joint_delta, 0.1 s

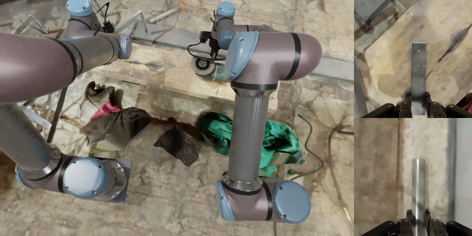R joints 96 -35 78 -124 -88 102, 669 -87 19, -17 2 -99, 98 -9 -17, 23. L joints 87 -70 117 -138 -90 -130, 518 408 167, 0 0 -100, -79 -62 0, 25. Camera 1 42 1030, 30 2 -95, 11 -99 2

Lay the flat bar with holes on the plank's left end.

R500501497504501500519 L500501500499500500517
